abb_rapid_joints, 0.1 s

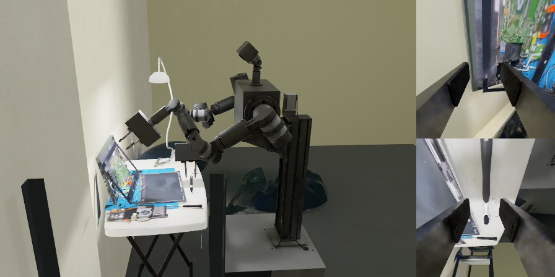R joints 164 -114 6 60 73 -76 -5, 402 82 59, 1 31 -95, -100 3 0, 38. L joints -144 -102 149 -77 5 89 30, 710 135 257, 79 0 -62, -62 1 -79, 42. Torso joints 503. Base. Head 0 46. Camera 429 1773 871, -6 -94 -34, -100 7 0
T_ROB_R: MoveAbsJ [164.0,-114.1,6.0,60.2,72.6,-75.7,-5.3], vmax, fine, tool0;
T_ROB_R: g_MoveTo 38.5;
T_ROB_L: MoveAbsJ [-143.6,-102.3,149.4,-77.5,4.7,88.8,30.3], vmax, fine, tool0;
T_ROB_L: g_MoveTo 42.1;
Set_torso [502.8];
Set_base [0.0,0.0,0.0];
Set_head [0.0,45.7];

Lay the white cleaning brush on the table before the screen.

T_ROB_R: MoveAbsJ [163.2,-114.3,10.1,60.8,69.8,-79.3,-5.5], vmax, fine, tool0;
T_ROB_R: g_MoveTo 38.7;
T_ROB_L: g_MoveTo 42.7;
Set_base [0.0,-0.1,0.0];
Set_head [0.0,45.6];
